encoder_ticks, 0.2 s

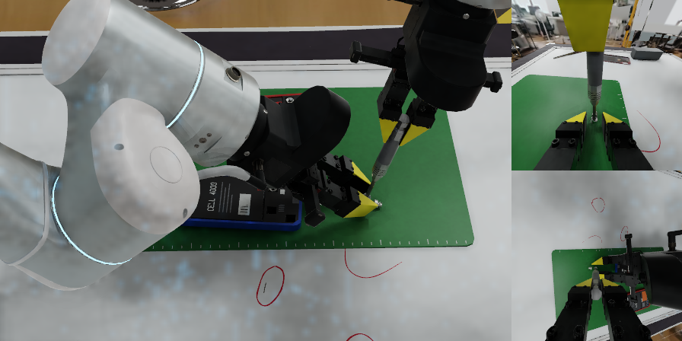R joints -113 56 -24 103 -59 44 -62, 716 -126 123, -4 25 -97, 4 97 24, 14. L joints 67 34 63 96 35 84 -8, 717 -101 38, 7 -74 -67, -100 -9 0, 24. Camera -4 29 846, 68 -1 -73, -2 -100 0
766,2690,1774,3222,1380,2554,1342,14,2813,2431,2766,3140,2449,3000,1958,24

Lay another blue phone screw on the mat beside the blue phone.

766,2690,1774,3222,1380,2554,1342,0,2814,2430,2766,3141,2447,3001,1960,20
